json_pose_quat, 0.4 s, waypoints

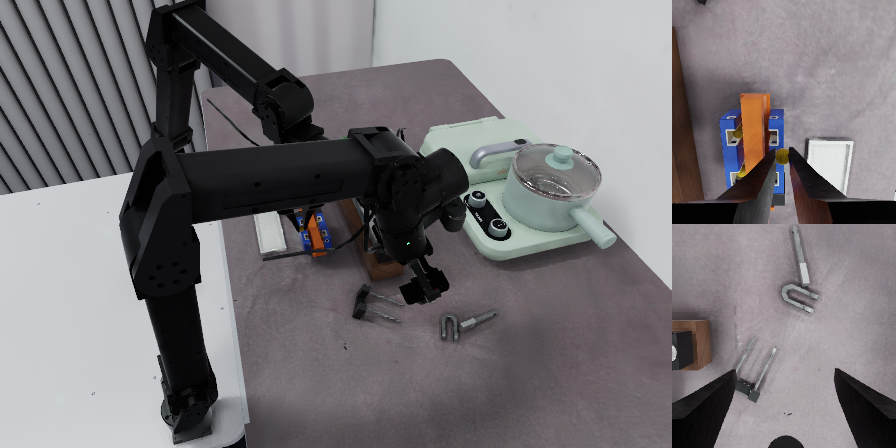R 358 -242 139, 26 -1 -97, 0 -100 1, 73. L 230 -30 85, 1 -8 -100, -100 0 -1, 10. Camera 136 -619 687, 19 68 -71, 96 -27 -1
{"right": {"position": [0.358, -0.242, 0.139], "rotation": [0.003, 0.992, -0.002, 0.130], "gripper": 0.073}, "left": {"position": [0.230, -0.030, 0.085], "rotation": [0.022, 0.705, -0.708, 0.032], "gripper": 0.010}}

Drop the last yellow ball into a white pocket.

{"right": {"position": [0.357, -0.242, 0.140], "rotation": [0.004, 0.992, -0.002, 0.129], "gripper": 0.072}, "left": {"position": [0.241, -0.037, 0.081], "rotation": [0.023, 0.706, -0.707, 0.024], "gripper": 0.004}}
